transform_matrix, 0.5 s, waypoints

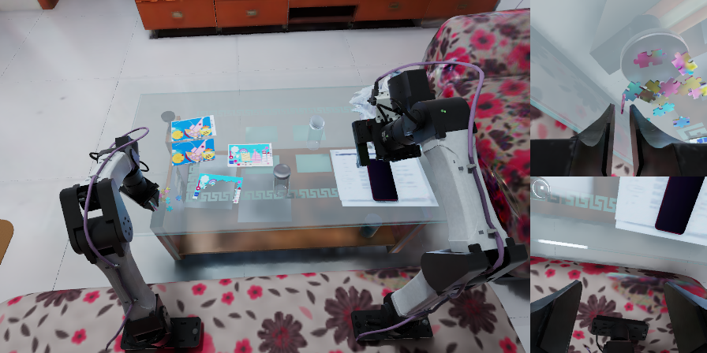R 326 -253 287, 48 7 -87, 15 -99 0, 85. L 366 380 22, 6 12 -99, 82 -57 -2, 15. Camera -110 26 879, 56 -1 -83, -3 -100 -1
right matrix: 0.863 0.147 0.483 0.326 0.129 -0.989 0.071 -0.253 0.488 0.001 -0.873 0.287; gripper: 0.085
left matrix: 0.564 0.823 0.063 0.366 0.815 -0.568 0.119 0.380 0.134 -0.016 -0.991 0.022; gripper: 0.015

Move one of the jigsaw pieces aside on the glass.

left matrix: 0.544 0.835 0.084 0.367 0.825 -0.551 0.130 0.382 0.155 -0.001 -0.988 0.020; gripper: 0.000
